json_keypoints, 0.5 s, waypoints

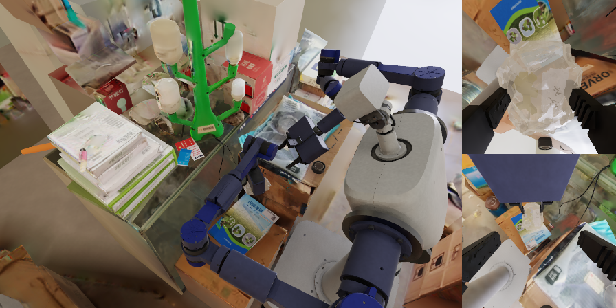R 327 -52 68, 46 44 -77, 73 -68 5, 82. L 395 45 -72, -8 -10 -99, 78 -63 0, 52. Camera 159 579 874, 34 -52 -79, -84 -54 0
{"right": {"points": [272.2, -105.3, 160.3, 290.0, -17.6, 65.4, 364.8, -86.8, 70.3]}, "left": {"points": [405.0, 57.0, 46.9, 423.3, 22.4, -72.1, 367.4, 67.5, -72.1]}}

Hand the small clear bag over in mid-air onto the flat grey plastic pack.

{"right": {"points": [292.8, -90.9, 117.3, 299.9, -2.4, 21.8, 378.4, -67.5, 21.8]}, "left": {"points": [404.4, 39.9, 77.0, 414.1, 9.8, -41.6, 374.3, 42.5, -41.9]}}
